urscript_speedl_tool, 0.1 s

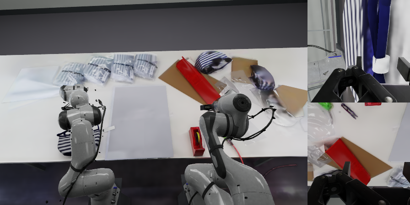R 313 808 515, -1 87 49, -100 -1 -1, 89. L -591 1143 552, 6 44 -90, -3 90 44, 65. Camera 1205, -2 82 57, 100 2 0

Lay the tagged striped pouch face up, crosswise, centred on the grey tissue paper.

speedl(in_tool([0.000, 0.000, 0.000, 0.00, 0.00, 0.00]), a=5) # right
rq_move(0) # right
speedl(in_tool([0.002, 0.001, 0.036, 0.11, 0.02, -0.01]), a=5) # left
rq_move(70) # left
